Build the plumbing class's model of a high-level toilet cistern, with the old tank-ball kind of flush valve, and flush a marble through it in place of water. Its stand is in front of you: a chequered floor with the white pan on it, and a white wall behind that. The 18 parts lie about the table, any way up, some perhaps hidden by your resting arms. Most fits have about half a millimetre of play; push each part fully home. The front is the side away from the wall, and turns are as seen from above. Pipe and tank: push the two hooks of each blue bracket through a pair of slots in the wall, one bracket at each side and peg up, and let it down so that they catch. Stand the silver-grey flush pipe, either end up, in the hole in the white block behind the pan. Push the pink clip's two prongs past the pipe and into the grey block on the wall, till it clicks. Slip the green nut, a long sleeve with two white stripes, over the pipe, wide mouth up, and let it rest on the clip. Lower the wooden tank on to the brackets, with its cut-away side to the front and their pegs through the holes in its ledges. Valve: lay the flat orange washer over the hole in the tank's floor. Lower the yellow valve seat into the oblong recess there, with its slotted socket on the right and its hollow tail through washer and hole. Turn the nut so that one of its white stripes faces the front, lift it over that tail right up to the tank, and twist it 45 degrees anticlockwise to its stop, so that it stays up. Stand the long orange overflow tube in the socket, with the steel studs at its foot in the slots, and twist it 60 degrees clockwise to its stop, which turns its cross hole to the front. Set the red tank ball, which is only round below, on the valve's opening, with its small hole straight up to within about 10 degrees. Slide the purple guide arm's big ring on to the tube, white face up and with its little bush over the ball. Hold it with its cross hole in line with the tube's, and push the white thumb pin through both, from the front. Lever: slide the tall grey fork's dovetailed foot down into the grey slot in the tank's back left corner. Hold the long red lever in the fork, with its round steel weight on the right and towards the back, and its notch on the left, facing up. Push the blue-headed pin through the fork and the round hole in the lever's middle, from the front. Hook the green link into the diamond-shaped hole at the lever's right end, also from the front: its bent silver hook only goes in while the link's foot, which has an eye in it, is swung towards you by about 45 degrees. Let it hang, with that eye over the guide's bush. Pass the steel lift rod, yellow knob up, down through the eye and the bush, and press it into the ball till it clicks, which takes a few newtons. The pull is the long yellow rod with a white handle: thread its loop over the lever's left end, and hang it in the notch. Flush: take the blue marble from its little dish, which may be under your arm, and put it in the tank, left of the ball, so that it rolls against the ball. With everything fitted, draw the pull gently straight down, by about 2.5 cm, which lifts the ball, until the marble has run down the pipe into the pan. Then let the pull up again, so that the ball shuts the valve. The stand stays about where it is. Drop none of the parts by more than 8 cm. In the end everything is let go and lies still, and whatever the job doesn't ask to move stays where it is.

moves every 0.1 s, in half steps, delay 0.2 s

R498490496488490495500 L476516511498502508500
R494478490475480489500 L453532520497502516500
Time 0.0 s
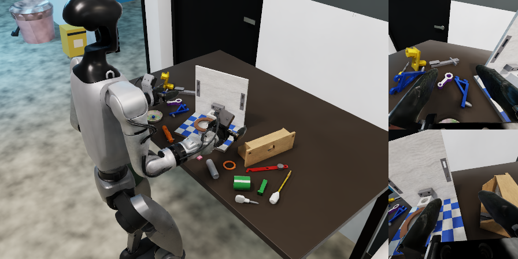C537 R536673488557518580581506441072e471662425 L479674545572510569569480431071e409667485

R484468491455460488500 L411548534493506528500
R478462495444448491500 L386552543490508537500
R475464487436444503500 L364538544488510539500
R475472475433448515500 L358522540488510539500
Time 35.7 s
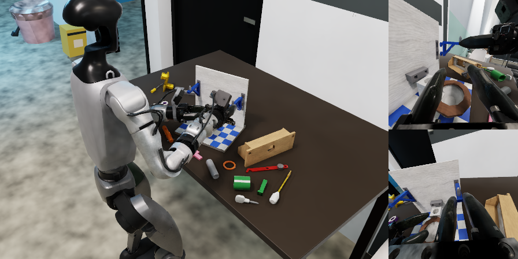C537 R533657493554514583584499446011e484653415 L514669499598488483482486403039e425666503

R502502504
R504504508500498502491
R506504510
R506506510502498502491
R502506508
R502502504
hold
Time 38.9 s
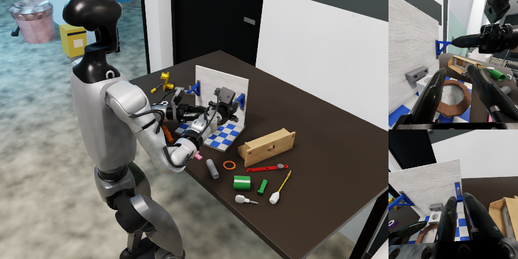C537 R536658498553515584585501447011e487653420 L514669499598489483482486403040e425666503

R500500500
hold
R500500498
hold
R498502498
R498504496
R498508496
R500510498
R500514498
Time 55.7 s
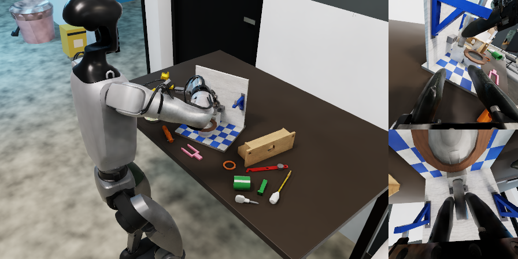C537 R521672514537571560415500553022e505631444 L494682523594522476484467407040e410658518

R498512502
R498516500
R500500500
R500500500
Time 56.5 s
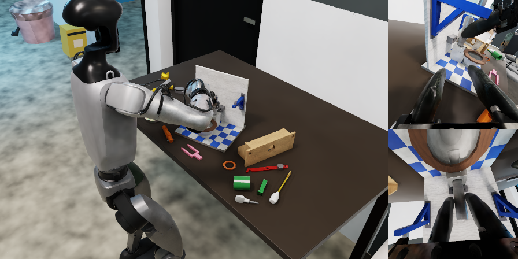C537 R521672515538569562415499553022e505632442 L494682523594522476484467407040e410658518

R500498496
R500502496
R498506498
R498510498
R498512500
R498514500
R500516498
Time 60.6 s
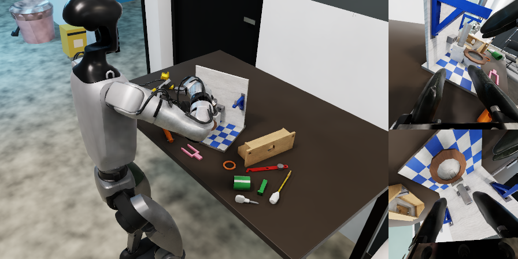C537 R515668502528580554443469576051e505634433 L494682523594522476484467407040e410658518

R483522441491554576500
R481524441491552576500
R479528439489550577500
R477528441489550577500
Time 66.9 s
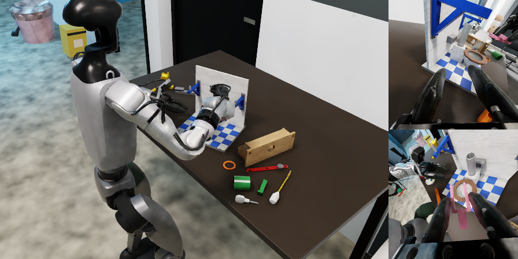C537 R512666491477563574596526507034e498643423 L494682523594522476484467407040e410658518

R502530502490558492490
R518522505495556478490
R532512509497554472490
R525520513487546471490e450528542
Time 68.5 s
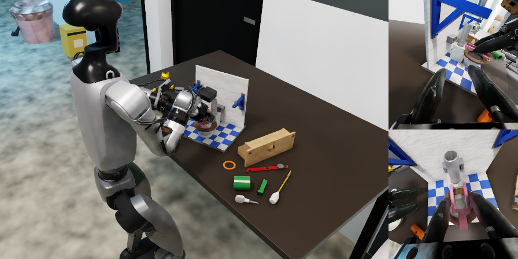C537 R514678504536571560584502446034e480658444 L494682523594522476484467407040e410658518

R496498502
hold
hold
hold
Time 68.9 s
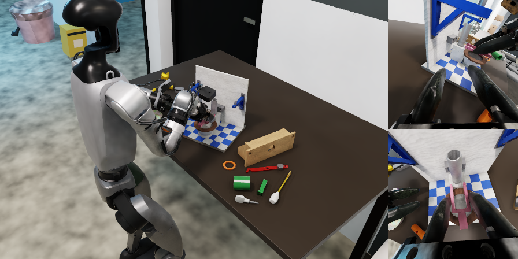C537 R513678505536571560585502447034e480658445 L494682523594522476484467407040e410658518

hold
R502502504
R506500508
R509500512498500502490
R509498514
R511498512
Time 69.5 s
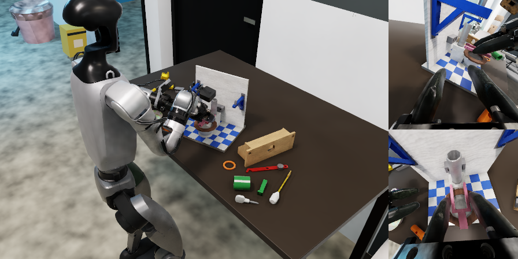C537 R514678505536571560585501447034e481658445 L494682523594522476484467407040e410658518

R510500510
R511498512
R511498514
R511496516
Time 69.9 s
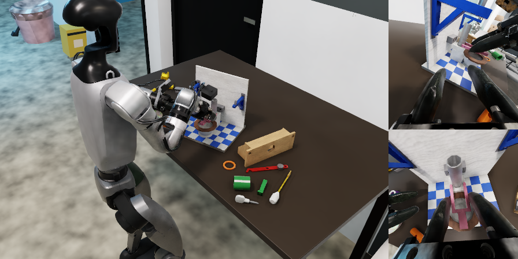C537 R515678507536572559585501447034e482657447 L494682523594522476484467407040e410658518

R513496515
R513496515
R513496515
R513496513e518488503
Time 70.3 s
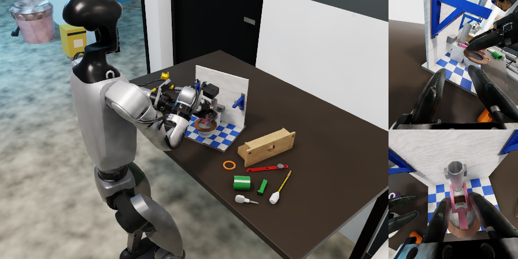C537 R516678509536572559585501447034e483655448 L494682523594522476484467407040e410658518

R511496512e518488501
R504496510
R502498506
R504496504
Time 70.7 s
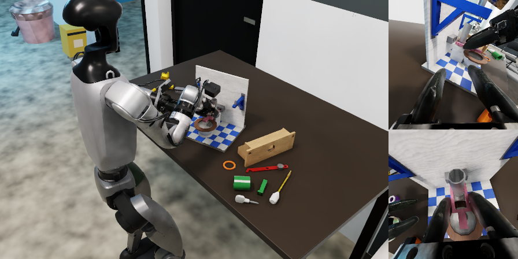C537 R518678511536572559585502447034e485654449 L494682523594522476484467407040e410658518

R504494504
R504494502
R504494502
R502496502
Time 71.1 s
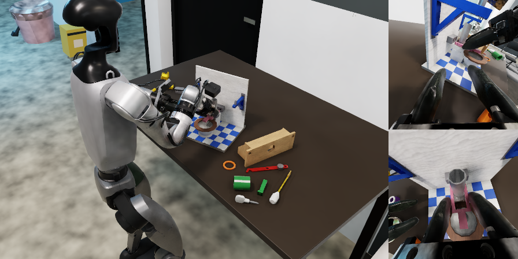C537 R518679512536572559585502447034e485654449 L494682523594522476484467407040e410658518

hold
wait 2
R502500502
R502500502
R504500504500500498490
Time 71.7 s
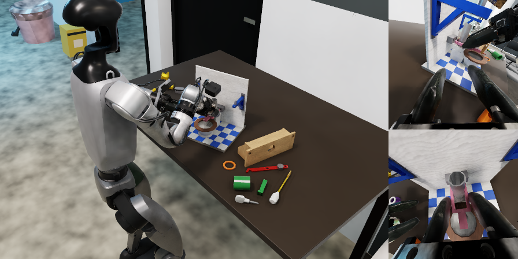C537 R518678512536572560585502447034e486654449 L494682523594522476484467407040e410658518

R504500504
R504500508
R504500510
R507502512
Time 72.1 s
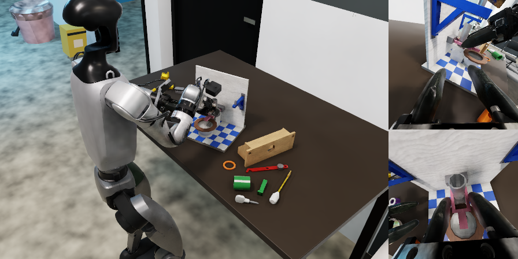C537 R519678513536571560585502447034e486653450 L494682523594522476484467407040e410658518

R507502512
R507500514
R507500512
R506502510
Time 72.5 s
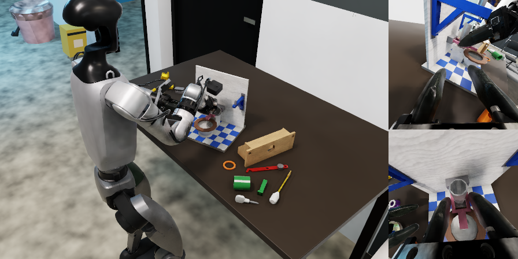C537 R520678515536572560585502447034e487652451 L494682523594522476484467407040e410658518

R504500510
R504500510
R504500510
R502500506
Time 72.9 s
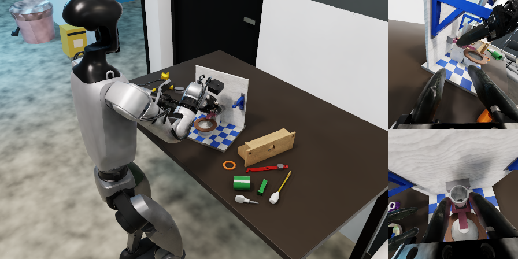C537 R521678516535572560585502447034e488651452 L494682523594522476484467407040e410658518

R500500504
R500500500
hold
hold
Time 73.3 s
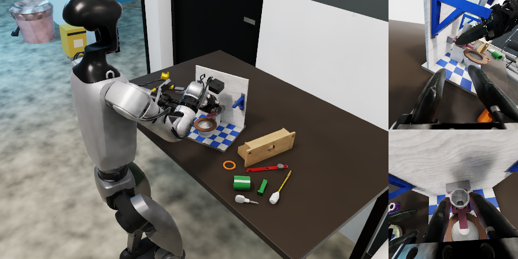C537 R521678517535572560585502447034e488650453 L494682523594522476484467407040e410658518

hold
R500500500500500500530
R500500500500500500530
R500500500500500500524
R500500500500500500506
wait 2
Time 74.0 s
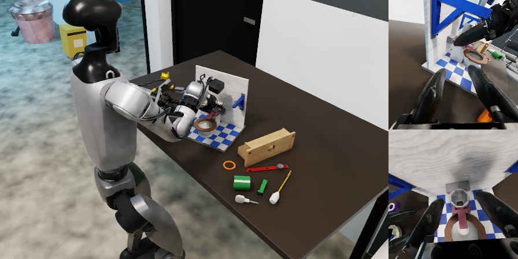C537 R521678517536572560585502447062e488651453 L494682523594522476484467407040e410658518

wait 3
R496492492
R491484486
R487476479
R485472477
R483472477
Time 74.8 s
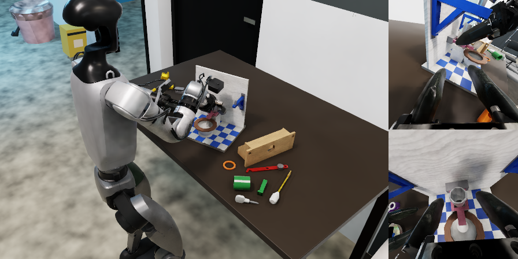C537 R521676515537571560585501447062e488651452 L494682523594522476484467407040e410658518

R483472477
R487480475495498486500
R491486474491498470500
R510472454492502450500
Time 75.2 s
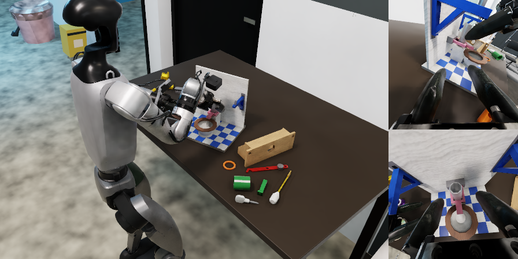C537 R519671511538571560585500447062e487652451 L494682523594522476484467407040e410658518

R529452431495506436500
R546458402491510442500
R549472394488512458500
R561472389484510465500e533476394
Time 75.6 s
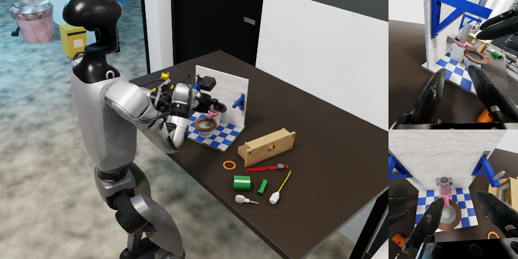C537 R522667501557560555580474446062e486655442 L494682523594522476484467407040e410658518

R567464393484506463500e537456382
R558450415478490457500
R549440436474478451500
R534446450460468450500
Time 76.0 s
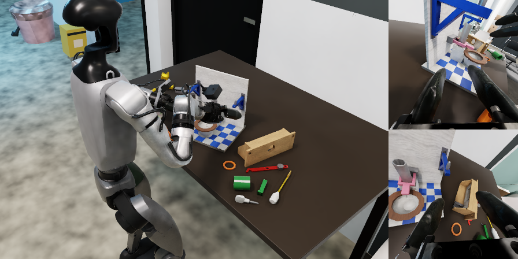C537 R533661480574549546567447448062e491649423 L494682523594522476484467407040e410658518

R526456455450466450500
R512476463440466459500
R504494464434468463500
R498514462429472469500
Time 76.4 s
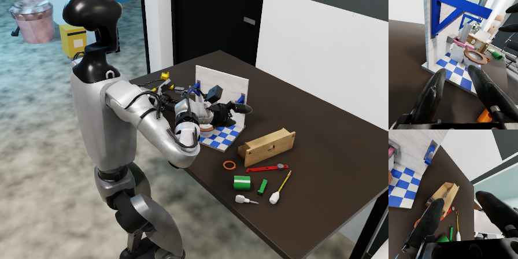C537 R539653470578539549554419479062e496632407 L494682523594522476484467407040e410658518

R496526456425474471500
R492540450421476476500
R491548442419478478500
R489554438423480483500
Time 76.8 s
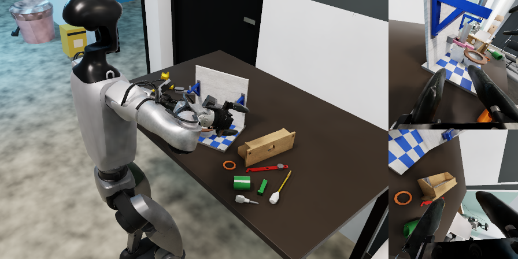C537 R538655464576546546538411526062e497618404 L494682523594522476484467407040e410658518

R487554437425480485500
R485556435427480487500
R481558433427478487500
R475562425423476489500
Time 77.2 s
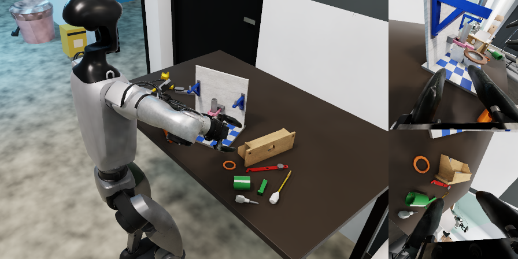C537 R534665455573559534524431568062e497614405 L494682523594522476484467407040e410658518

R467566423422474494500
R463562428430474495500
R463554434438474497500
R490544456462484498500
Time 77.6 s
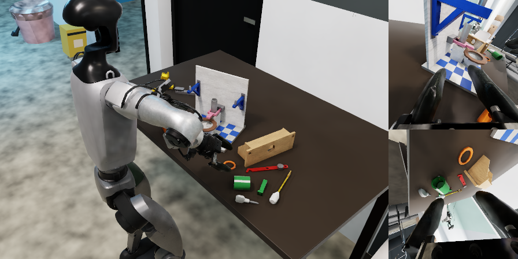C537 R528676443571569516510468594062e497615405 L494682523594522476484467407040e410658518

R515536479482492499500
R521522487494500498500
R515508487
R510500492
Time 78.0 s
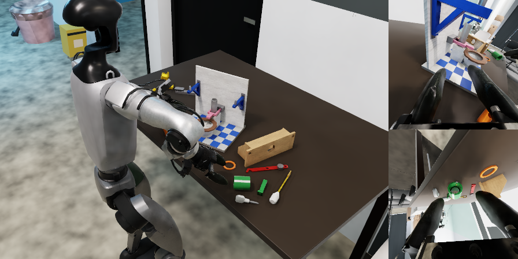C537 R525683438569572509500488599062e498618406 L494682523594522476484467407040e410658518

R508500494
R508498494
R508498492
R506498492
